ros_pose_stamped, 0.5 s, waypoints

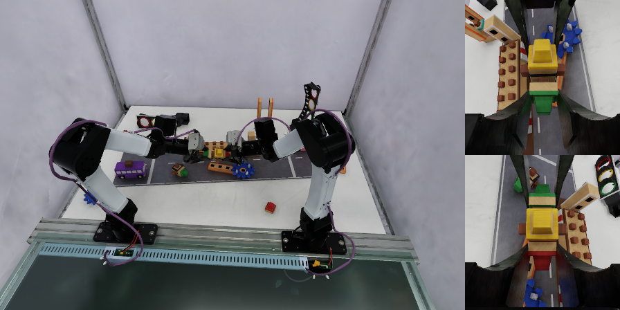R 291 0 105, 8 96 -27, 88 6 46, 31. L 281 61 114, 23 -91 -35, -88 -4 -47, 31. Camera -459 -83 819, 72 5 -69, 6 -100 -1
right_pose: {position: {x: 0.2906, y: -0.0002, z: 0.1045}, orientation: {x: -0.434, y: -0.669, z: -0.531, w: 0.286}}
right_gripper: {position: 0.0310}
left_pose: {position: {x: 0.2815, y: 0.0611, z: 0.1143}, orientation: {x: 0.495, y: -0.656, z: 0.524, w: 0.224}}
left_gripper: {position: 0.0309}

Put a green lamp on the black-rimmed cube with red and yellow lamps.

right_pose: {position: {x: 0.2968, y: 0.0008, z: 0.1137}, orientation: {x: -0.421, y: -0.668, z: -0.551, w: 0.271}}
right_gripper: {position: 0.0000}
left_pose: {position: {x: 0.2727, y: 0.0614, z: 0.1046}, orientation: {x: 0.499, y: -0.656, z: 0.514, w: 0.237}}
left_gripper: {position: 0.0000}
